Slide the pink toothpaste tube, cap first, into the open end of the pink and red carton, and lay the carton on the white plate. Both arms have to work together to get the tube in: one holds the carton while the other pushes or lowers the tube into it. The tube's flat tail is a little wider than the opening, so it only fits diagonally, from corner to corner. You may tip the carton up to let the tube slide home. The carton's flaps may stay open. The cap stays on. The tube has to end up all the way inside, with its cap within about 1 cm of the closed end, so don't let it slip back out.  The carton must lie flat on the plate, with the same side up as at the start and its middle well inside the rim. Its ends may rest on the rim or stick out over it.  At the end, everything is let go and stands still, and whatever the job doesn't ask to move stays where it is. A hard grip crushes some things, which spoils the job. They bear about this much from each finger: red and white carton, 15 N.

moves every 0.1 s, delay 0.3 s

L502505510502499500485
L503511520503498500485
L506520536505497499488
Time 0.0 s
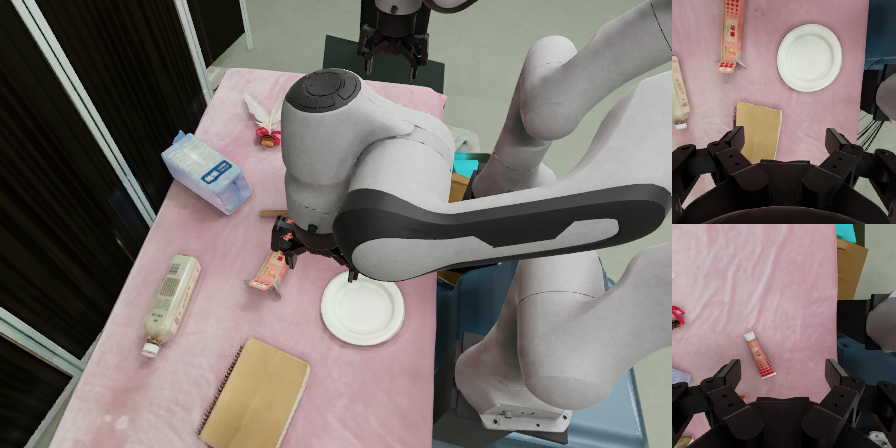C555 R528651451501600500597499474085e642567421 L494649329497600498597502476085e611566301

L507524544506496499500
L507527549507495499500
L508527549508494499500
L508527550508495499500
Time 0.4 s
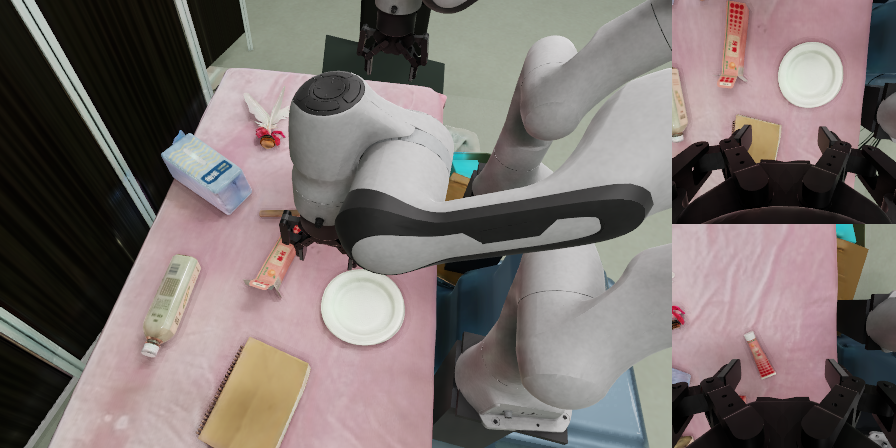C555 R528651451501600500597499474085e642567421 L496655342498600505598503481070e608565301

L507527550508495499500
L507527551507495499500
L508528551508495499500
L508527551508495499500
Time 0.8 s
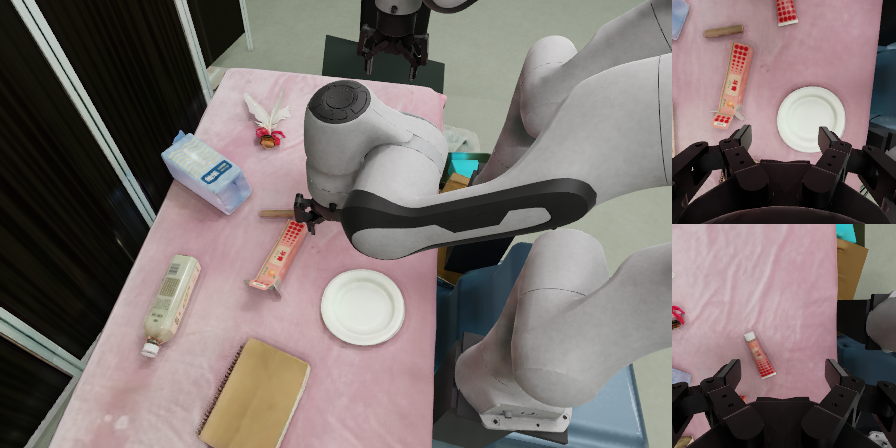C555 R528651451501600500597499474085e642567421 L500667363499599516599503489070e600562303

L508527550508495499500
L507528549507495499500
L507529550508495499500
L505532548508495499500
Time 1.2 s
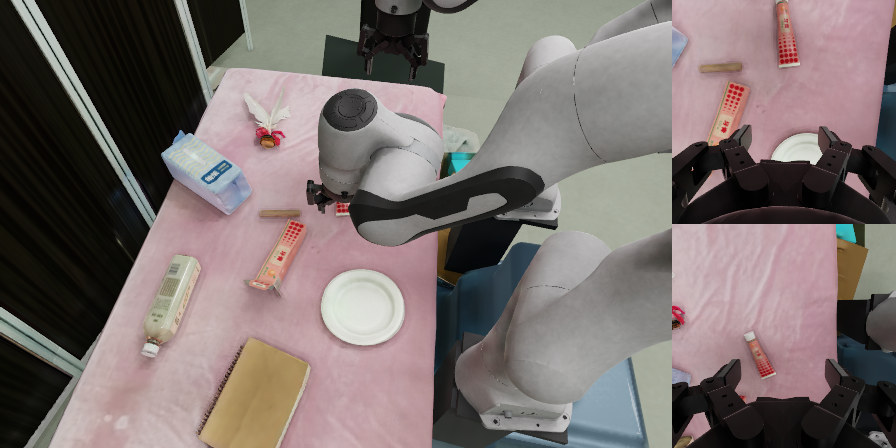C555 R528651451501600500597499474085e642567421 L503677381499597526600503496070e588559308

L504535546508495499500
L502536539507495499500
L501536534507496500500
L499527522505498500500
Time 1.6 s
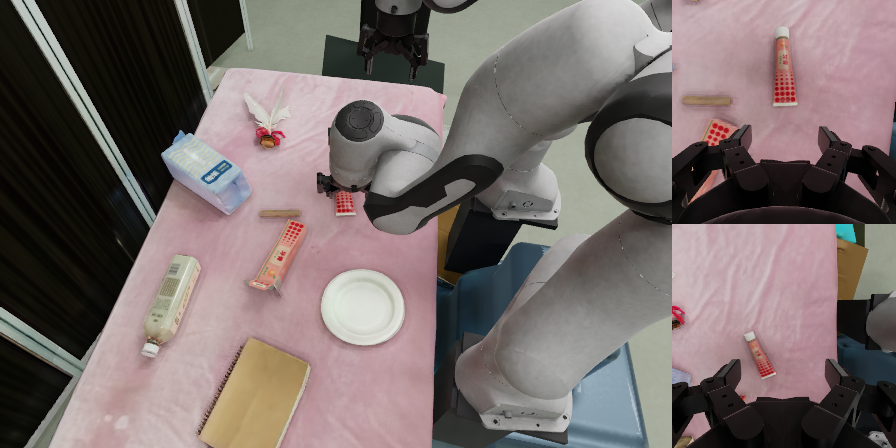C555 R528651451501600500597499474085e642567421 L506691403498593537600501505070e570560322

L498520514503498500500
L497507506
L499502502
hold
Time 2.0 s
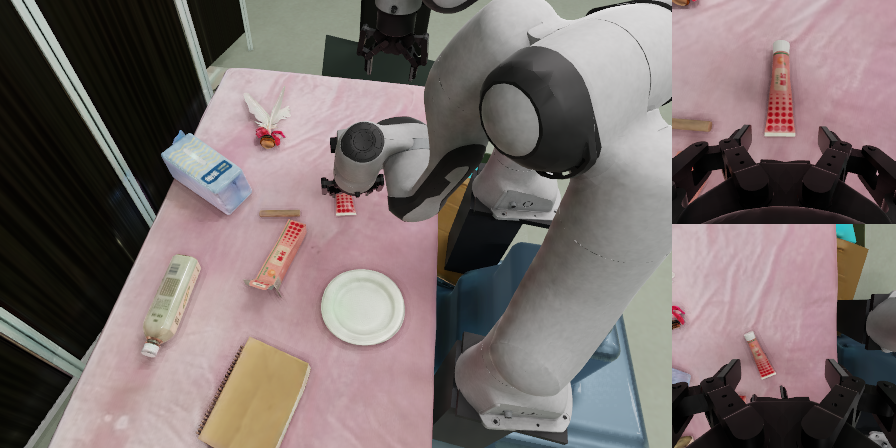C555 R528651451501600500597499474085e642567421 L506703413496590543600500509070e558564334

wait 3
L499508504
L497517508
L495530514
L494535516
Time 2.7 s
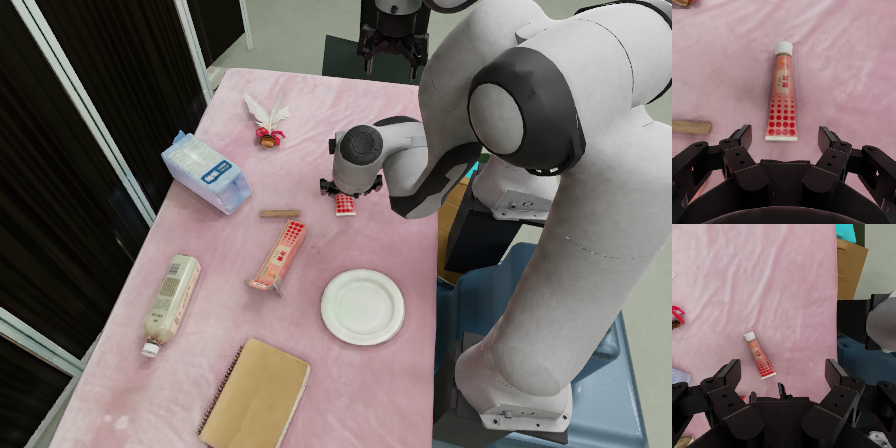C555 R528651451501600500597499474085e642567421 L506704414496590543600500509070e554567338

L496529515
L497522512
L498514509
L499512506
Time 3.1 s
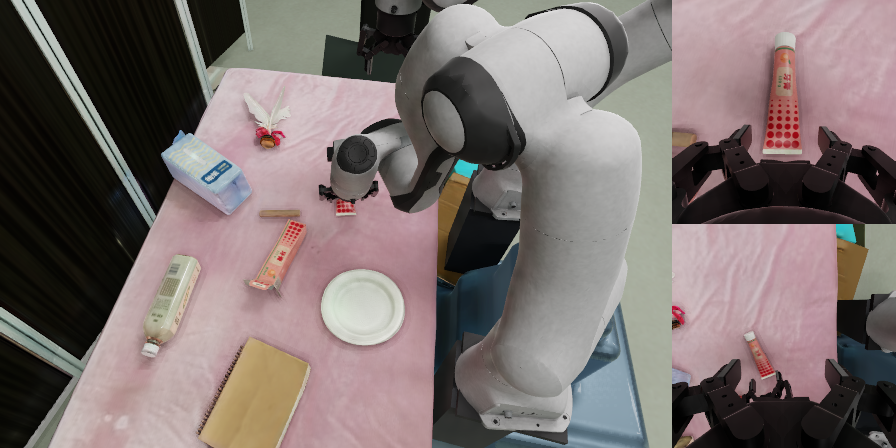C555 R528651451501600500597499474085e642567421 L505716418496590543600499509070e547572344

L499506503
hold
hold
hold
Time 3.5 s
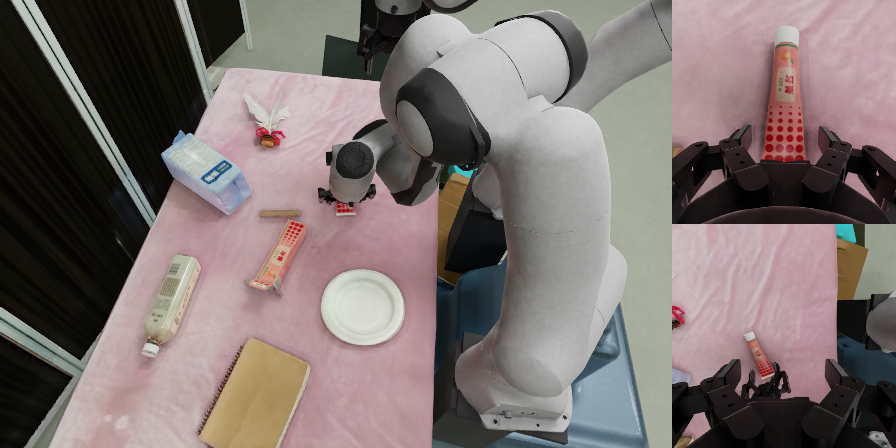C555 R528651451501600500597499474085e642567421 L504721422496590543600500509070e542577349

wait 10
L500500500501501500460
L500500500501500500460
L500500500500500500460
L500499501500500500460
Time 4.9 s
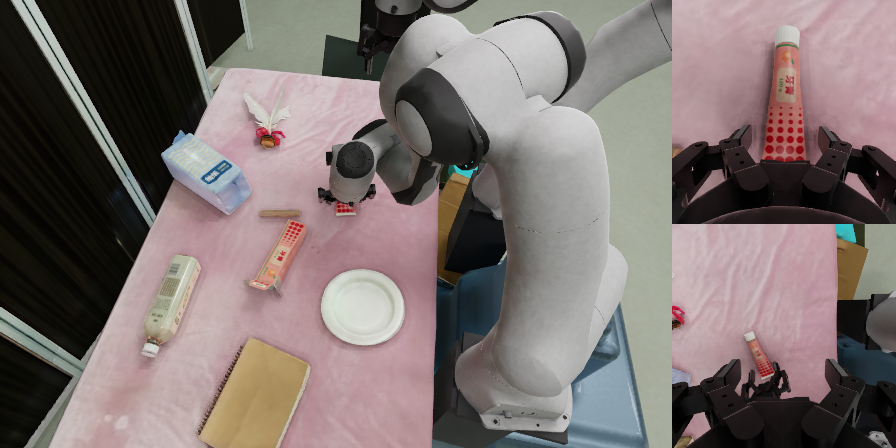C555 R528651451501600500597499474085e642567421 L504722422496590543600500509068e542578349

L501500500500500500468
L501501499500500500477
L500501499500500500482
L500501499500500500482
